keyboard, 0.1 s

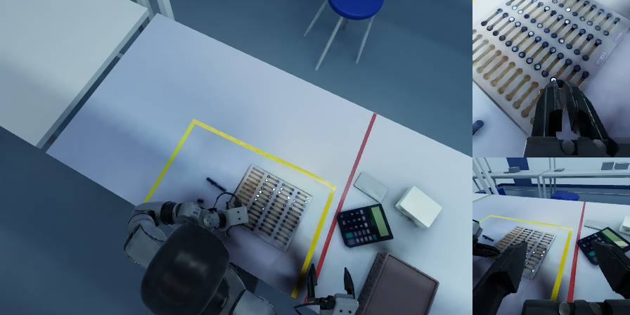R 239 767 -62, 9 25 96, 99 7 -11, 80. L 24 935 85, 69 71 13, 18 0 -98, 9. Camera 964, 0 95 30, 100 0 0

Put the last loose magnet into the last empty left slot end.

L> f1 x7
